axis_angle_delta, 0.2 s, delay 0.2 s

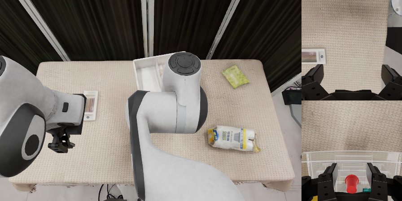R 438 -56 189, 3 -1 -100, -22 97 -2, 43. L 332 249 302, 0 -2 -100, -100 -2 0, 85. Camera 196 15 854, 39 1 -92, 2 -100 0

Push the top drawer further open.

right position: -2.2 -0.4 -0.4; rotation: 0.59 -0.81 -0.01 2.0; gripper: 4.4
